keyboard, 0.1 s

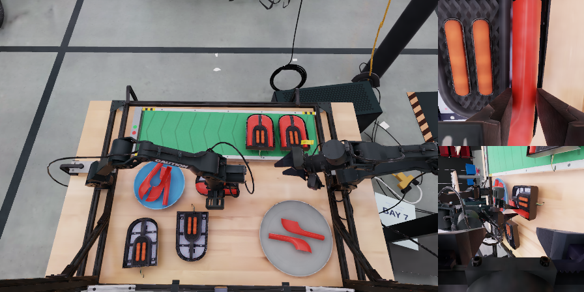R 207 831 293, -87 50 1, 50 87 -2, 79. L -6 973 256, 11 99 -7, -4 -6 -100, 19. Camera 1034, 0 91 41, 100 0 0

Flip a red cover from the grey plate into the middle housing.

L> d1 f1 x5
